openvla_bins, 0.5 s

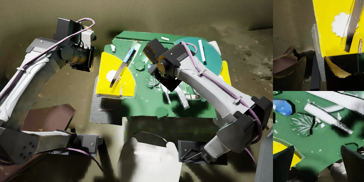R 118 -51 650, 22 0 97, 73 67 -17, 87. L -217 -107 631, 9 -12 99, 98 21 -6, 33. Camera 727, 1 -30 -95

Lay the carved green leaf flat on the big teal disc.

107 131 160 125 131 130 255 99 151 115 128 126 124 98
